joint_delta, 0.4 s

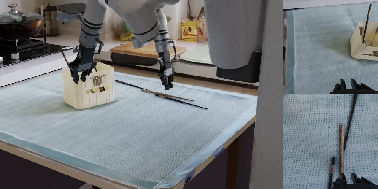R joints 70 99 -151 -51 -90 -73 225, 307 -129 39, -17 0 -98, 0 -100 0, 19. L joints -15 -87 91 106 130 83 -192, 390 285 160, 43 -14 -89, -24 -97 4, 20. Camera -435 1183 511, 52 -79 -32, -84 -55 -1

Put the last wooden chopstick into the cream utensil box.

R506517500521501502496501 L507523492486482517512501
